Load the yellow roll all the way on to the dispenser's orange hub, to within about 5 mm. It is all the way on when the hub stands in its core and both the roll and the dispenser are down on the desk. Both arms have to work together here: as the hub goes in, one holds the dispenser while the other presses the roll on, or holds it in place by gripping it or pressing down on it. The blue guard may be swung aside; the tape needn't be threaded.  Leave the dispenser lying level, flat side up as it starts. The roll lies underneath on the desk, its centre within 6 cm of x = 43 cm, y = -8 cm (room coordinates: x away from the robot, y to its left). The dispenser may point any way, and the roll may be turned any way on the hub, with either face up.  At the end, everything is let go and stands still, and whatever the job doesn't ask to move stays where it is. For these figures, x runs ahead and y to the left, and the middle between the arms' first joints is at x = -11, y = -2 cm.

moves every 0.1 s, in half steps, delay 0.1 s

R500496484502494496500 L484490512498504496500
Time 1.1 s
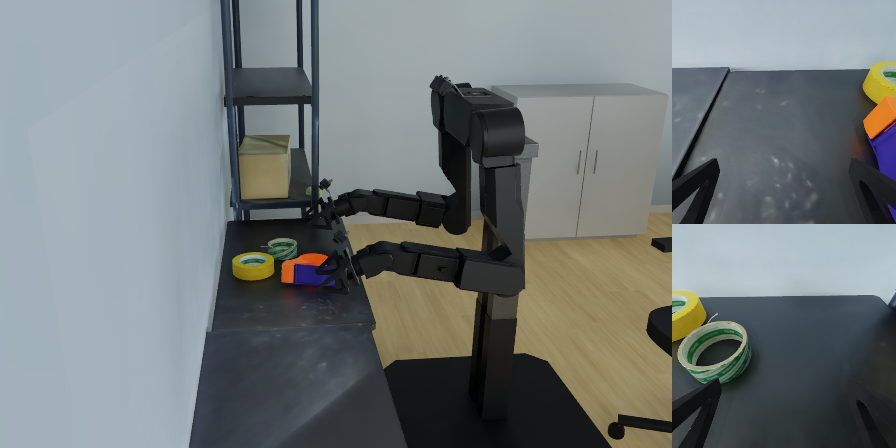C520 R473678751407535489489501599099e591676775 L486679641407537493493499600099e606676640

R500494468505488491500 L473480523499508492500
R498480451507482489488 L449464536497514492489
R494470445509478489488 L441462543495516491489
R494470449509478491494 L443466542497514492494
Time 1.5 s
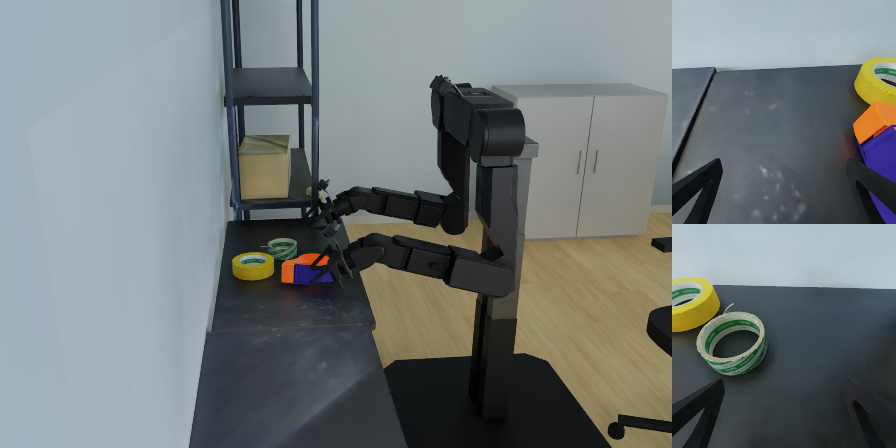C520 R474678745412544483482500598090e588676775 L480676645410544498498500600091e598676639

R494476449509478491493 L445482542495516487492
R496480445509478489492 L442494548496518483492
R496480445509478489495 L440498549498518486495
R496482447509478489492 L440500549500516486492
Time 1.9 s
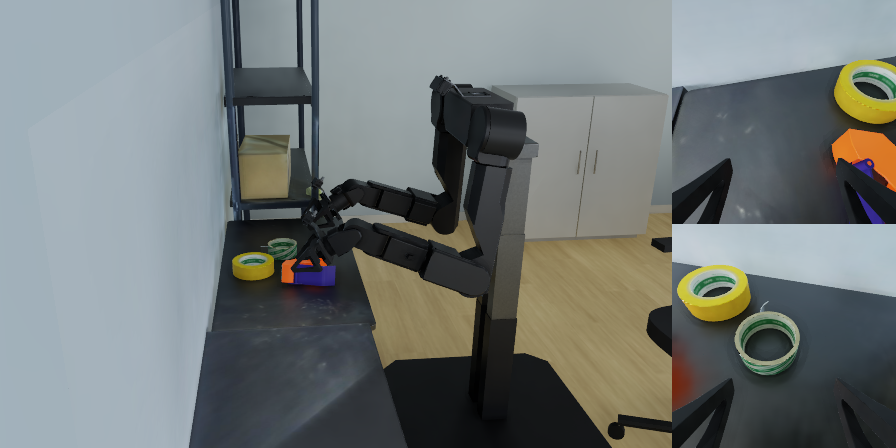C520 R473674734419553474467496594079e580676775 L469672653415553506510504599080e582674638

R498488447509478489492 L442506552498516482491
R498492449507480489495 L442506552500518484495
R498498447508480487492 L440502551500518486492
R496504445510478485492 L442508548496516481492
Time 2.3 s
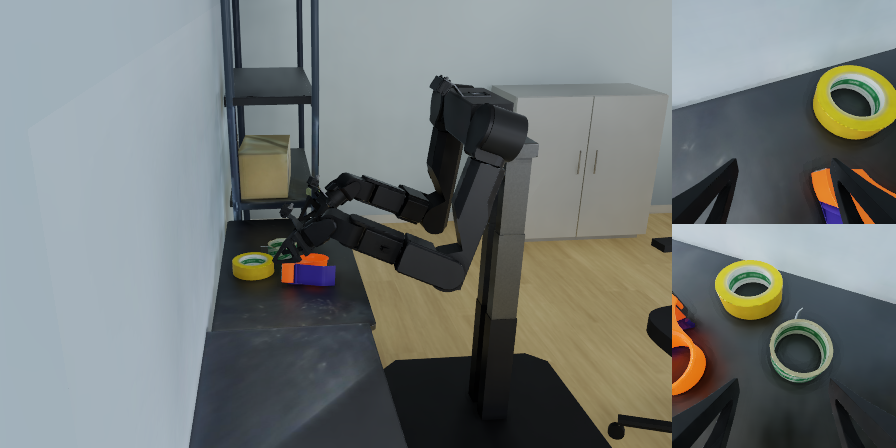C520 R473671725428561467454494589069e571675775 L458671662422561515521504598069e566670638

R496506443508478485495 L442510552498516482495
R496506443508480485492 L441510554500516484492
R499508441508478483492 L444520550498516482492
R499506436506478485500 L448524546496516481500
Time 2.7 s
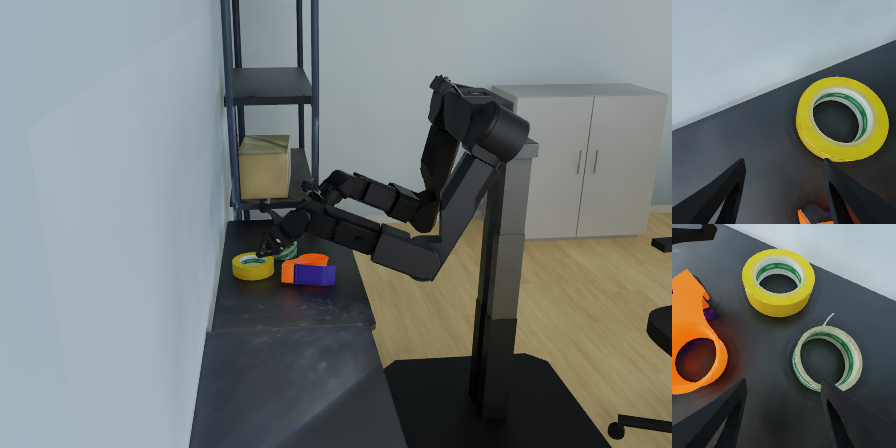C520 R473672716439570462442494581056e561673773 L446672671432570521532503595057e551663640

R498504433508478485492 L449528544498516482494
R502506434508478483492 L455532541498514484493
R499504439506482487495 L462536532498512484500
R501502456501488490500e462484494 L479528522499508490500
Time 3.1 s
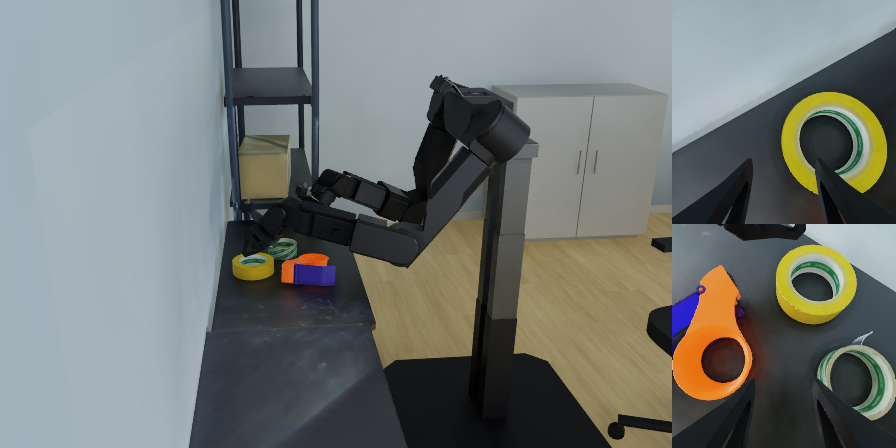C520 R472672706452578459431495572045e552671770 L437675678442577526542501591047e539655642

R505508460503486488493e462482502 L488524513
R501510470509484489493 L495524509e491488493
R494512481509488491500 L495522511e489488493
R498512482507490491500 L494516503
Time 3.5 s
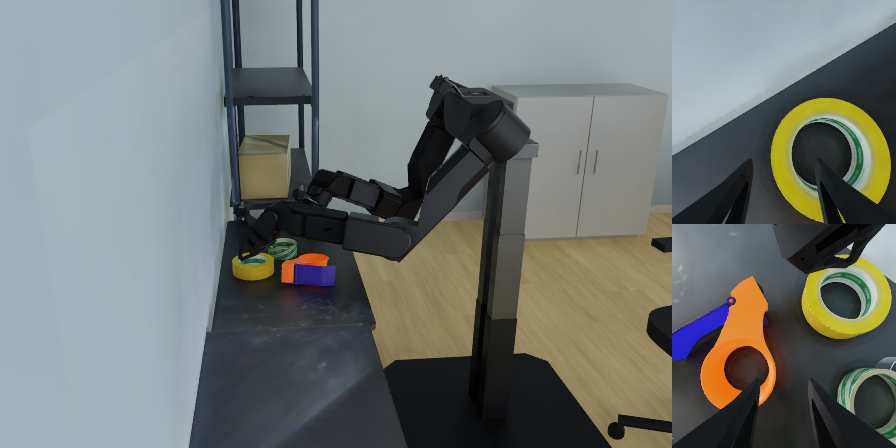C520 R473672698461581456424499565038e545668768 L434680683445579528545499589047e535652643

R502510486505492493500e470482513 L493510489
R499512488e476484519 L497506490
R498518498506498501500 L499502492
R500526502 L499502492
